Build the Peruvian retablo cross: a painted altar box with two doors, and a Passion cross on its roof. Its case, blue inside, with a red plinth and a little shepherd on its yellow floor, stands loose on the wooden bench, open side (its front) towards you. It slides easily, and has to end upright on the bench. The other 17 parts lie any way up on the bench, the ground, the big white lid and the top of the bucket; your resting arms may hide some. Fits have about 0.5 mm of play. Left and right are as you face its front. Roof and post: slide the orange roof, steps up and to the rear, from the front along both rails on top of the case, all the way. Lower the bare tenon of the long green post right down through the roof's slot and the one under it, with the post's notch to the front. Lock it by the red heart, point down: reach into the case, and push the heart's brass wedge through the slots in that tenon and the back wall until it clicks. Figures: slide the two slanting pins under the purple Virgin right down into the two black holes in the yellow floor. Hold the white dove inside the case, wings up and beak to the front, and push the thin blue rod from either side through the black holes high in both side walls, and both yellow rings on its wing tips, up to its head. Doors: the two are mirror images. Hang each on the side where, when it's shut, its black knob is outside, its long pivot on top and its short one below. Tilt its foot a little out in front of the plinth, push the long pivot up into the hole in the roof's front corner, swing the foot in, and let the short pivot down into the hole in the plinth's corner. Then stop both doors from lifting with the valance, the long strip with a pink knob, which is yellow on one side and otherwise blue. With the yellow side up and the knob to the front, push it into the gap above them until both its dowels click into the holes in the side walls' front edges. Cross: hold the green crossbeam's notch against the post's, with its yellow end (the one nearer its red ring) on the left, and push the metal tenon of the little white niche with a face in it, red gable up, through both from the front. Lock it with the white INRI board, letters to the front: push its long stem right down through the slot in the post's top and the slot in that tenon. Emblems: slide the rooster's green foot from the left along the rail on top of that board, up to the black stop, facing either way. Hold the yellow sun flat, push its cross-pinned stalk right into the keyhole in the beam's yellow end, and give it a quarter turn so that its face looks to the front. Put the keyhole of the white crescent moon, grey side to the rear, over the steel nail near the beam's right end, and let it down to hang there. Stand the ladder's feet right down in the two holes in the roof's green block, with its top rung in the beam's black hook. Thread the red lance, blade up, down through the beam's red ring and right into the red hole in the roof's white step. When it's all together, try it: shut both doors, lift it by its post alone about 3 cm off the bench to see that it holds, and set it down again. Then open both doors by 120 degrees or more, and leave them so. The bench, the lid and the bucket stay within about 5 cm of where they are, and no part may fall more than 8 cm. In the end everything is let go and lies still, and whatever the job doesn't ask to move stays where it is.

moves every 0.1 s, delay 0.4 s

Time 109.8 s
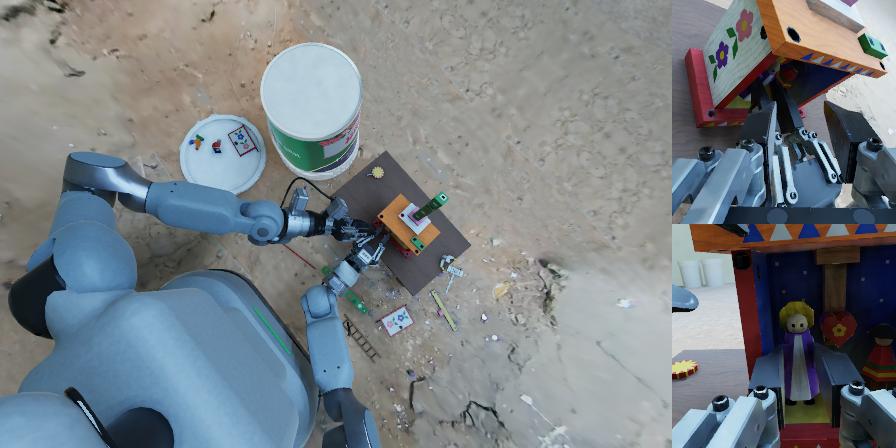C582 R539748284572499569569501428020e503700156 L522737280590542493526433431031e369675295

L501508505499498502500
L501507504498498501500
L501506504498498501500
L501506505
L501506503498498501500
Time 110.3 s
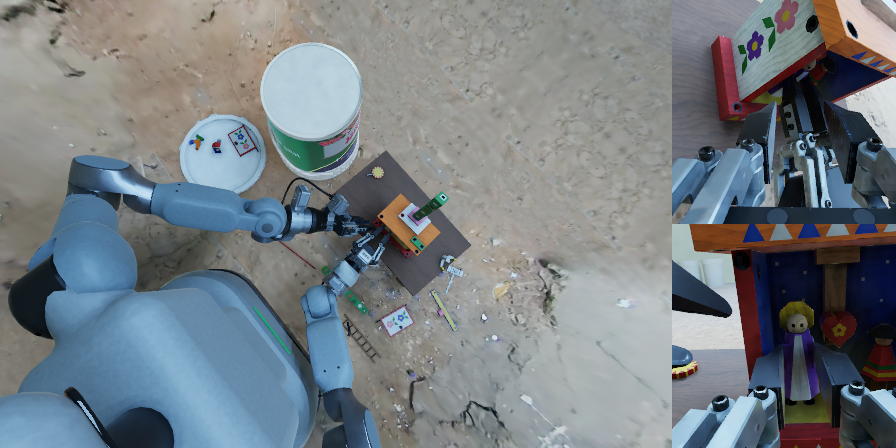C582 R539748284572499569569501428020e503700156 L521743284588547496534431436031e371677294

L501504502
L501502501
hold
hold
hold
